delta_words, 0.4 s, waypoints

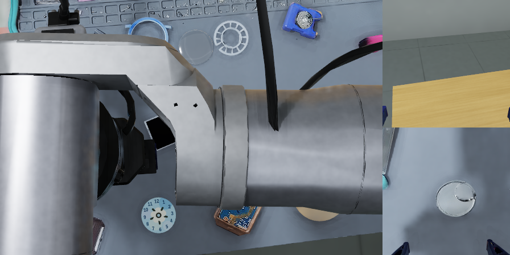R -51 661 -24, 0 100 0, 100 0 7, 66. L -218 490 229, 13 29 95, 99 -4 -12, 103. Camera 703, 8 100 1, 100 -8 0

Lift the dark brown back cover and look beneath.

R left 13 up 8 near 79 cw 19 open 1
